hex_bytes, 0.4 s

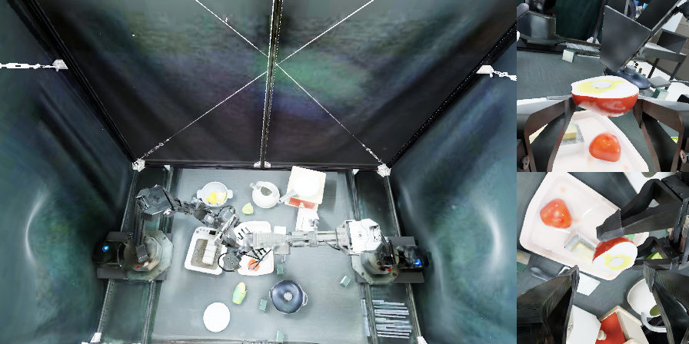R 3 1098 252, -13 98 17, -63 -21 75, 61. L -7 1141 263, 85 3 -53, -50 -28 -82, 49. Camera 1259, 3 89 45, 100 -3 0

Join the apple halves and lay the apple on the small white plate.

8E063A7A186A8135DE0B88547848309037889505A0
